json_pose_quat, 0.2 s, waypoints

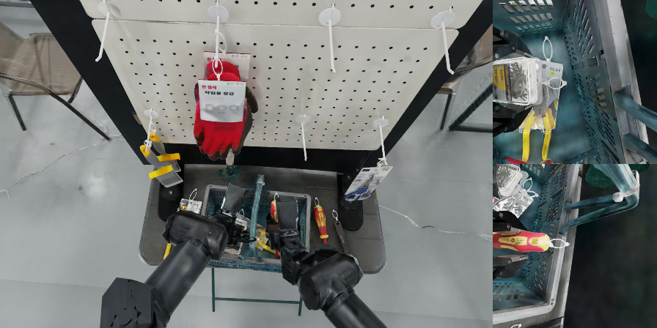R 604 -4 125, 70 15 -69, 20 -98 0, 30. L 576 117 57, 31 -16 -94, -29 -95 7, 64. Camera 302 54 1060, 44 4 -90, 9 -100 -1
{"right": {"position": [0.604, -0.004, 0.125], "rotation": [0.042, -0.916, -0.094, -0.388], "gripper": 0.030}, "left": {"position": [0.576, 0.117, 0.057], "rotation": [0.059, 0.974, -0.139, 0.167], "gripper": 0.064}}

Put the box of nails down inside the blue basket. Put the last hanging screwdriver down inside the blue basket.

{"right": {"position": [0.604, -0.003, 0.125], "rotation": [0.041, -0.916, -0.097, -0.387], "gripper": 0.012}, "left": {"position": [0.576, 0.113, 0.057], "rotation": [0.060, 0.974, -0.140, 0.167], "gripper": 0.045}}
